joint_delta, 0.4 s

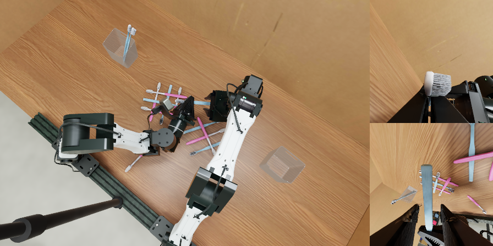R joints 13 132 123 -72 -39 68, 442 -43 162, -2 64 -77, -79 -48 -38, 30. L joints -48 120 52 73 -61 -55, 412 8 187, 97 22 5, 7 -51 86, 4. Camera 170 -147 946, 21 15 -97, 62 -79 1

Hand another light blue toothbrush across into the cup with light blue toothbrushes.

R480548649378509369501 L520432448465530502496
